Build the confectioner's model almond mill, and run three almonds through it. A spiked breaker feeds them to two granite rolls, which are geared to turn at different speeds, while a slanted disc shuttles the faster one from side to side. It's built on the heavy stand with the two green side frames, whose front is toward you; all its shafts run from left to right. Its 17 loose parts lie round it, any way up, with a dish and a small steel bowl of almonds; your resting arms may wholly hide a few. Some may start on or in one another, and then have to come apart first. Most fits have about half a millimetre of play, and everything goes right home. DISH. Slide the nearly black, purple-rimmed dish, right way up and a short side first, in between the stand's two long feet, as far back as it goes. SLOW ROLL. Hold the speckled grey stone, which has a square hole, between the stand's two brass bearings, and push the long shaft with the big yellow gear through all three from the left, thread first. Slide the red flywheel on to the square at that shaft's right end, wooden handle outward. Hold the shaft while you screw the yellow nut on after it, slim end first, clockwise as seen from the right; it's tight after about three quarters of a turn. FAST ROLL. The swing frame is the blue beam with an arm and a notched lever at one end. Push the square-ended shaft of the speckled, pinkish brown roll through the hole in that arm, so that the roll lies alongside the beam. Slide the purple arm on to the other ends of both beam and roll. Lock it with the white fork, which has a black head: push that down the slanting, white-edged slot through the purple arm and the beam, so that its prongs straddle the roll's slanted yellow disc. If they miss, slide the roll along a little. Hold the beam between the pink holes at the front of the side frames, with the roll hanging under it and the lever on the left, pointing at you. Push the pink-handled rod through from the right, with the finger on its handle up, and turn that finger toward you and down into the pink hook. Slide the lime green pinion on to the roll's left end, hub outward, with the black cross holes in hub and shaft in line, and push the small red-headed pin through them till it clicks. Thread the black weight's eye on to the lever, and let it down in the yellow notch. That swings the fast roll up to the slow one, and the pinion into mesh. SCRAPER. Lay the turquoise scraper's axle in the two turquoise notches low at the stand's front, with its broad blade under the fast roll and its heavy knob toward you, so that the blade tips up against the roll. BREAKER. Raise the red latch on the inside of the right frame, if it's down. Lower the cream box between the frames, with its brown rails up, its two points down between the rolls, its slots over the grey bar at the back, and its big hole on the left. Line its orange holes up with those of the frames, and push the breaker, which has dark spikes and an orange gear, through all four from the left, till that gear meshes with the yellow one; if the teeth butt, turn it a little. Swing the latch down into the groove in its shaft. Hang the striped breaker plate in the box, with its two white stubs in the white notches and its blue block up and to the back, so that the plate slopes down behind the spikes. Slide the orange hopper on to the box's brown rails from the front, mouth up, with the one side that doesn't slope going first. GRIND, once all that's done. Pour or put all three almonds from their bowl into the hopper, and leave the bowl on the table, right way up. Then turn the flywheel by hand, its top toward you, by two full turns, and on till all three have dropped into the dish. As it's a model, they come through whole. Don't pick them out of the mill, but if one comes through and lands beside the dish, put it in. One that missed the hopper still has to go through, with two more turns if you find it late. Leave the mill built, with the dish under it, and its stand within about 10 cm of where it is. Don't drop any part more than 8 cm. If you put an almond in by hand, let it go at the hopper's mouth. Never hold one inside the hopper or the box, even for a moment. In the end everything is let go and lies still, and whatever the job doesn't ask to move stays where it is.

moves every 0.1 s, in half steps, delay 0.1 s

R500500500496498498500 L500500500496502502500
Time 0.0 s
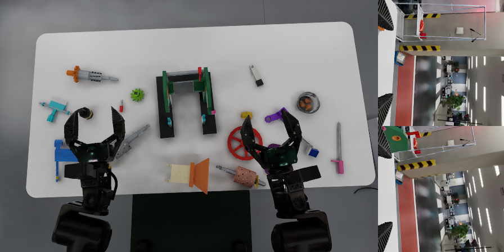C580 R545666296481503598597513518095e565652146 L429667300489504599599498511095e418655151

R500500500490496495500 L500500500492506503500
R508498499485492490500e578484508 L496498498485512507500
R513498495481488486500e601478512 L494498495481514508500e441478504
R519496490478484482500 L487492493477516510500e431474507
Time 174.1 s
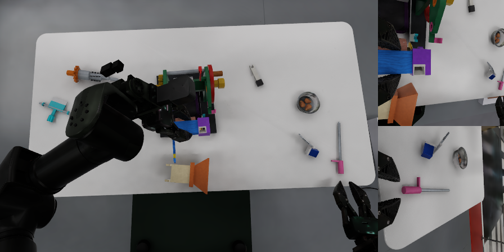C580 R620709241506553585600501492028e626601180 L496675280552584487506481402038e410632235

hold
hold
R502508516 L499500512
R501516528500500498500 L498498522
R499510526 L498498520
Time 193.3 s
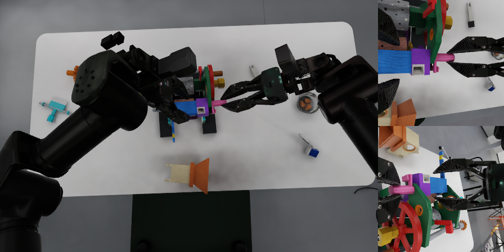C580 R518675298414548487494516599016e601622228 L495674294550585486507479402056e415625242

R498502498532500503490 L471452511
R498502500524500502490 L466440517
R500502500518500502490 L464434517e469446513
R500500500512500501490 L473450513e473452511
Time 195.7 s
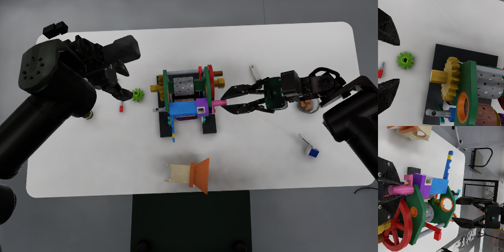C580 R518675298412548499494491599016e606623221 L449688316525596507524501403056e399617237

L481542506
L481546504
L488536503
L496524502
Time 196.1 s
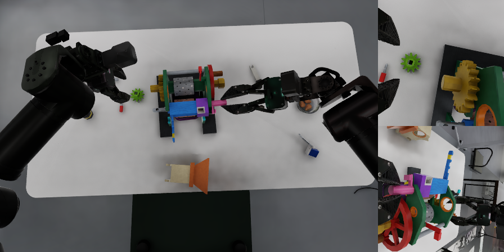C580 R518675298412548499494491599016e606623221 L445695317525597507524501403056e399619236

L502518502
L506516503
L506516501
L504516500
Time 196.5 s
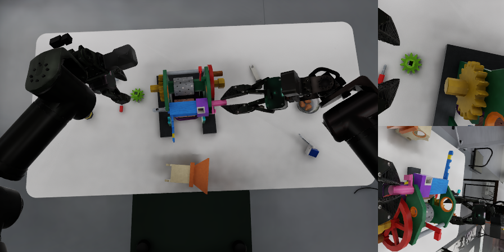C580 R518675298412548499494491599016e606623221 L445698317525597507524501403056e400621236

L506514503
L506514503
L506512501
L504506500
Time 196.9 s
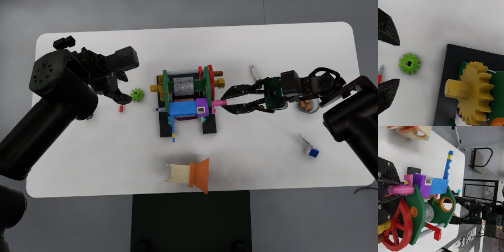C580 R518675298412548499494491599016e606623221 L445701317525597507525501403056e401622236

hold
hold
hold
hold
hold
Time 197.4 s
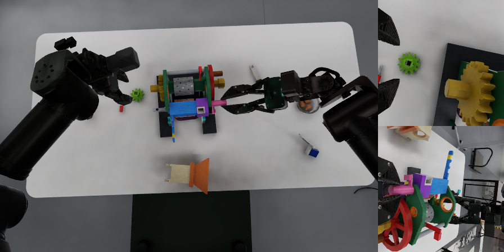C580 R518675298412548499494491599016e606623221 L446701317525597507524501403056e401622236

hold
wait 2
R500502500500500498520 L500500500500506504489
R500502500500500498520 L500498500499510508489
R500502500500500500516 L504494500499512510491
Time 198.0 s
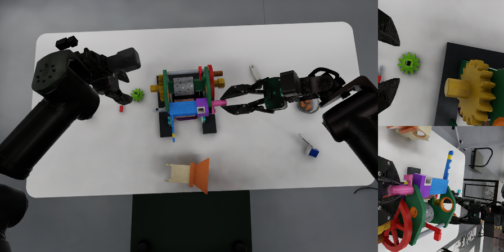C580 R517675298412548498493491599031e606623221 L446701317522597505520501402048e403621238

R506502503500502500507 L506494501499514514500
R504500502 L510492501498518518500
L514490503498522522500
L510492503498520520500
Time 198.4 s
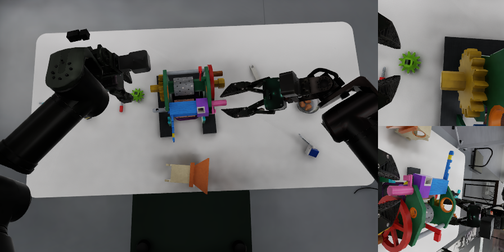C580 R518675298412548499494491599034e606623221 L448700317511599502508501400046e406619241

L508496503498518516500
L500504502499512512500
L500506502499508510500
R512494501 L498518500499506506500
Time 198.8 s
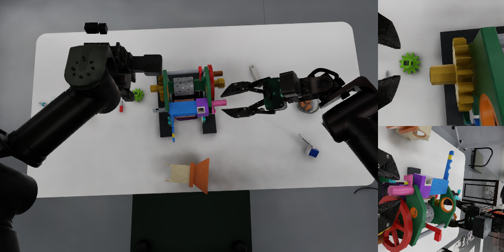C580 R518675298412548499494491599034e606622221 L448700318502600501498501400046e411617244

R522488500 L502526500500504504500
R538480502 L498542498
R546474501 L500552496
R554474505498516496500 L497544494
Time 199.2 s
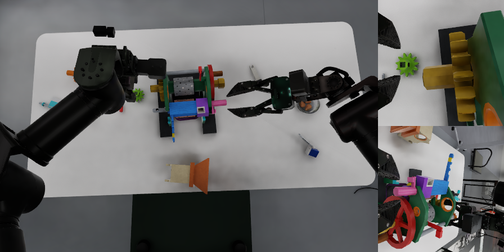C580 R524672298412548498494492599034e610620218 L449707318500600501496501400046e413619244

R555478509497530494500 L499532494
R550496503493534493500 L500516496498500500463
R544512502491534493500 L500506496498500500463
R542526504491534493500 L500502498500500500472
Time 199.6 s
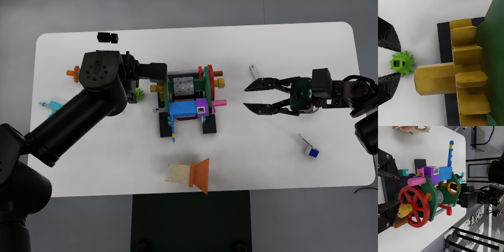C580 R535670301417552518519496598034e617613211 L448711318500600501496501400020e415621244

R543534510493534493500 L500502498500500500490
R545546510493534493500 L500502498500500500490
R545550512491536493500 L498502498500500500490
R545556514491536493500
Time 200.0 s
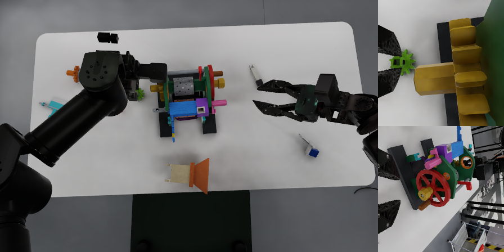C580 R546679306429558539548499588034e620610205 L449711318500600501496501400020e415621244

R543556516493534493500
R525536507494520497500
R523536506492520497500
R536550520493532493500
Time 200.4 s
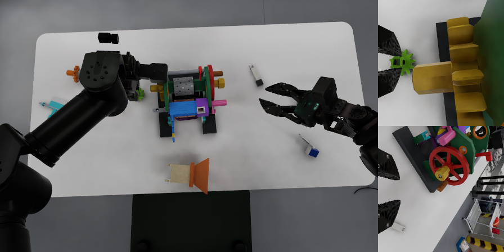C580 R554688310441563550565501576034e620611204 L449711318500600501496501400020e415621244

R519536508494520495500e494520495
R513534507494518497500e492524497
R526542521494530497500
R515534512494520497500
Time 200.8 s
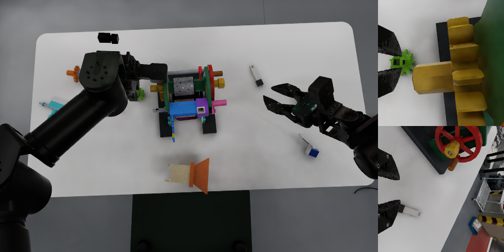C580 R559695312452566557577501563034e619615204 L449711318500600501496501400020e415621244

R509532511494520497500
R512532519496528496500
R505528513496520498500
R499524510494516499500
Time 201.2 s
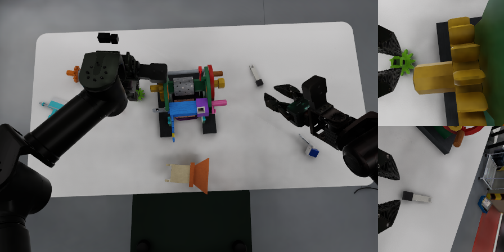C580 R561701315462569562586501552034e617618205 L449711318500600501496501400020e415621244

R500522516496516498500
R494516516498514498500
R497512514498512500500
R495510512498508500500
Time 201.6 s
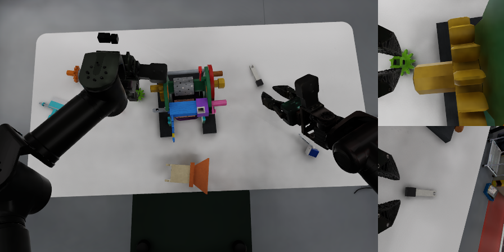C580 R561705317470571563591501542034e614622207 L449711318500600501496501400020e415621244

R495510514498508498500
R495508514500506500500
R493508511500506500500
R497506508
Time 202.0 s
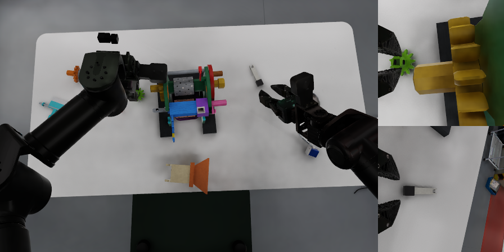C580 R561707320475572564593500537034e612624209 L449711318500600501496501400020e415621244

R493500505
R500498504
hold
hold
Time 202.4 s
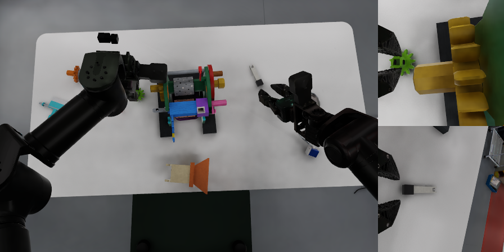C580 R561707321475572564593500537034e610626210 L449711318500600501496501400020e415621244

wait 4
R495512512
R492522519
R491520513
R495516512
R497516514
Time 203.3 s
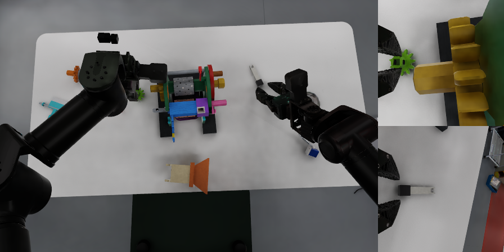C580 R559711324475572564593500537034e608628212 L449711318500600501496501400020e415621244

R495514512
R495512510
R495510508
R497510508
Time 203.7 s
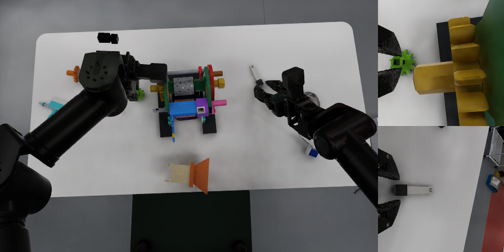C580 R558713326475572564593500537034e606630214 L449711318500600501496501400020e415621244

R497512508
R497510508
R498506504500502500475
R500500502500502500475
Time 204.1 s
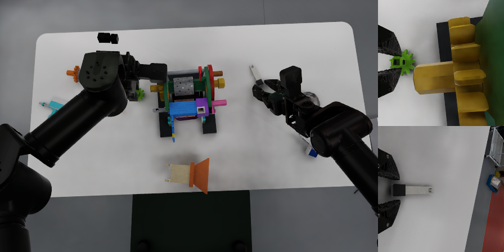C580 R558715327475572564593500536029e604631215 L449711318500600501496501400020e415621244

R500500500500500500481
R500500500500500500490
R500500500500500500490
R500500500500500500490
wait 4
R500478500 L500480500
R500456500 L500460500
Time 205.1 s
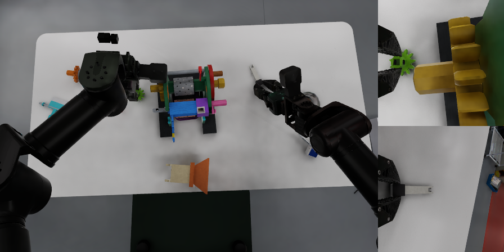C580 R557714326475573564593501536021e605630214 L448711317499600500496500400020e413620244

R502430504508498503490 L507444507499498486490
R500420502516496506490 L511438509501498474490
R498426496524488502490 L501444506501494468490
R495436489528482499490 L508452501500494464490
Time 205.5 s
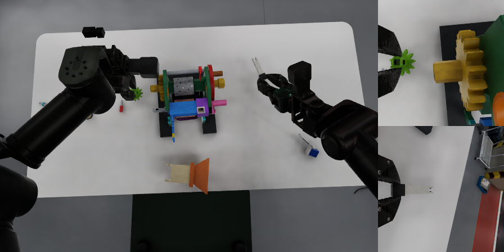C580 R557698328471564571592498540021e611625211 L448701316514599498499498400020e407618241

R492444483527480491490 L507464495498494464490
R490444481524478484490 L505468492500494464490
R482442480522478480490 L503472488500494464490
R484442480520480476490 L503474486498494464490
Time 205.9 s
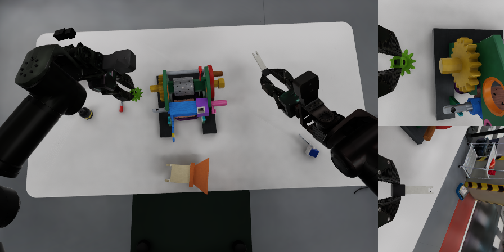C580 R555683325465553578582477552021e617618205 L449696312543590496503494400020e397620234

R478444478521480474490 L506476484498494464490
R478442480521480472490e516476485 L502480482500492464490
R474446479519480474490 L500482480500492464490
R474446477517482474490 L500482478497494466490
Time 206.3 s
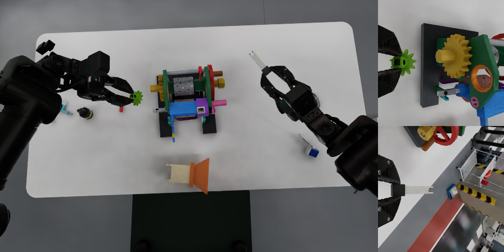C580 R551672322465548580567454558021e620613203 L450693307566575497506491401020e391623227

R474450475517482472490 L502482478497494466490
R470446477519482472490 L500484478498492464490
R471454473517482470490 L500486476498492464490
R469454473517482470490 L502488478497492466490
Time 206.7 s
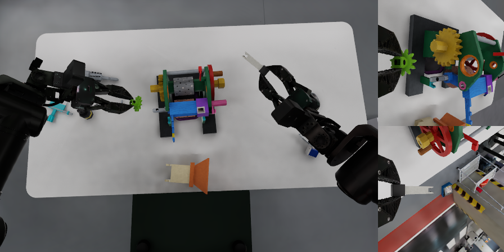C580 R546663318465545582550435557021e622609202 L451690302581558498508486401019e389627221

R467458473517482470490 L506488480497494466490
R465460470517482470490 L506488480498494464490
R463464468515484469490 L516490485498492464490
R463466470515484469490 L519492488498492464490
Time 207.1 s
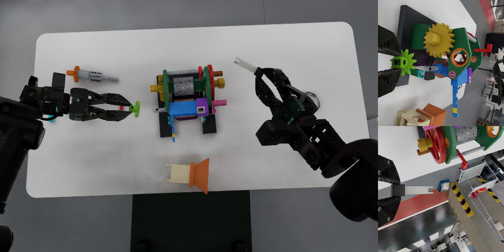C580 R540653312466543584522417552021e622607203 L452688297595533502509481402019e391634217

R459468470515482471490 L525490490498494464490
R461472468515484471490 L529492495498494464490
R461476466513484469490 L534490501499494468490
R459480466513484469490 L534492505499494474490
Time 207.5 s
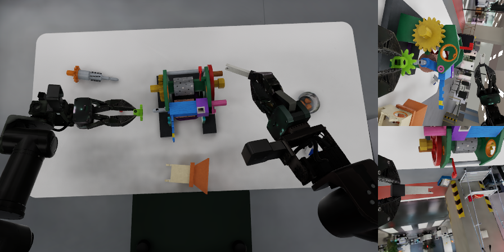C580 R533647307466541585500410544021e621607205 L456687295599512505508477403019e397640216

R461482468513484469490 L531492507500496480490
R459488466513484469490 L529492509500496484490
R461490466513486469490 L519490508501498490490
R461494466511486469490 L511490507
